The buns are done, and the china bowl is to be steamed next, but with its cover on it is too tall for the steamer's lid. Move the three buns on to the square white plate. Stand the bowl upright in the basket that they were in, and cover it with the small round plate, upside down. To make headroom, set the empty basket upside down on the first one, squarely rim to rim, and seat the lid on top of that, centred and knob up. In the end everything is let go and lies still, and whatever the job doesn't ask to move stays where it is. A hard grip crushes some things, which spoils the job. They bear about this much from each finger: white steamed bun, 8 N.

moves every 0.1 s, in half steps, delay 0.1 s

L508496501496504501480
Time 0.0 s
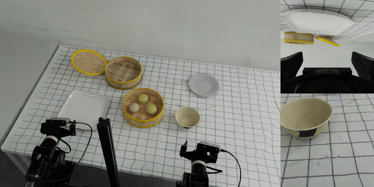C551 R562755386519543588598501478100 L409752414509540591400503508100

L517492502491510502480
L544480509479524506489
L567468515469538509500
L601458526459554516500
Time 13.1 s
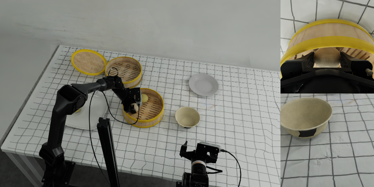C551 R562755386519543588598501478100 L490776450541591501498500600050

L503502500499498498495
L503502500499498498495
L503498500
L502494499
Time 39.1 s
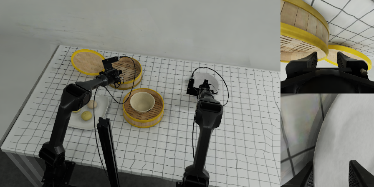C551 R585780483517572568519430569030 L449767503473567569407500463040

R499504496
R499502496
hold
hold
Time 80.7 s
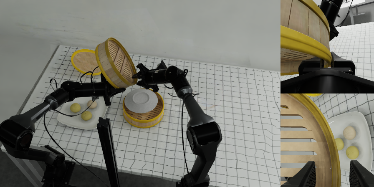C551 R492710442434560545553580472031 L481706426593524529521530407012

R494508505498502501495
R498506504500502500495
R501506502499500498495
R500506500499500498495
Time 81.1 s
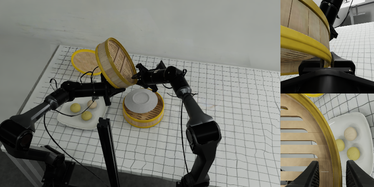C551 R491710442434560545553580471023 L481706426593524529521530407012

R502504499499500498495
R502502499499500498495
R502502499499500498495
R502502499500500500495
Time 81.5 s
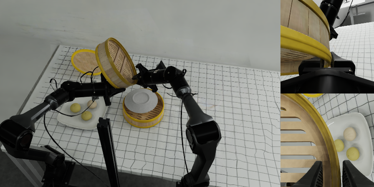C551 R491711442434560545553580471016 L481706426593524529521530407012

R499500498500498500495
R499500498500498500495
R499500498500498500495
R499500498500500500495
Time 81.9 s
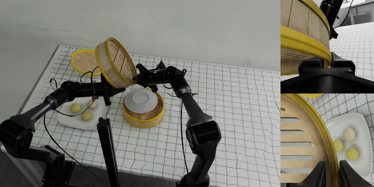C551 R492711443434560545553580471012 L481706426593524529521530407012

R499500498498500501495
R499500498498500501489 L500500500501500502540
R499500498498500501490 L500500500501500502540
R500498500498502501490 L500502500500500500540
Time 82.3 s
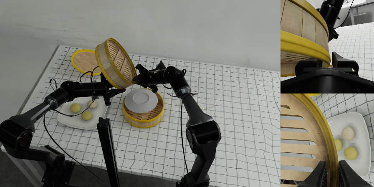C551 R491713442434562543554578470011 L481705426593523529522532408039

R502488503 L501508502498500501521
R501480502505502504491 L501510502496500501506
R500482503505502504491 L501510502
R500482503505502504491 L501510502
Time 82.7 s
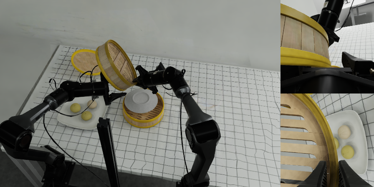C551 R491714442435563543555578469011 L481704426593522529521533408059

R500482503 L501510502
R500484503 L493506498
R500488503 L486504495
R500492503 L468502491500502503500
R498494501 L452498486504502505500
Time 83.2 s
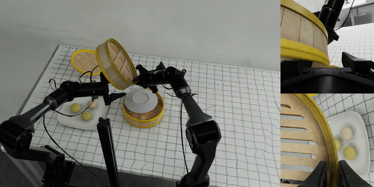C551 R492712442434561544554579470011 L480705426593523529522530407059

R501496502 L447510493513510517500
L452526499522516529500
R520504507505500494491 L472554519536528543500
R538508514510500487491 L489572538547536552500
